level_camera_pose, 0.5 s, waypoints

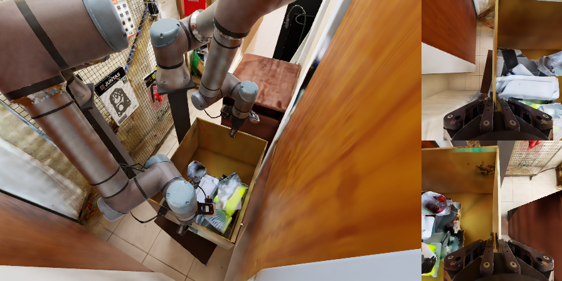R 119 777 596, -9 99 4, 41 0 91, 7. L -79 784 172, -1 100 1, 41 0 91, 7. Camera 746, 0 81 58, 100 0 0
R530694399491599504541500591007 L480696293499600501541500591007

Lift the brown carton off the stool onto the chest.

R544662416490599504541500591000 L495663310500600500541500591000
